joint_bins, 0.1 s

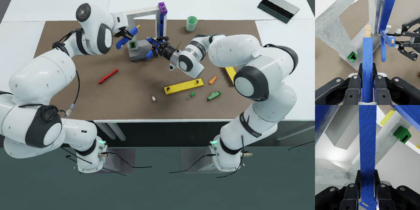R joints 16 7 18 -133 161 129 -28, 542 34 206, 66 75 0, -59 52 -62, 20. L joints -11 -24 -19 -137 -26 149 31, 505 148 288, 48 -34 -81, -62 -79 -3, 17. Camera -226 3 1034, 40 0 -92, -1 -100 0

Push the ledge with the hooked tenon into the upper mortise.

128 128 128 128 128 128 128 1 128 131 125 133 131 127 123 1
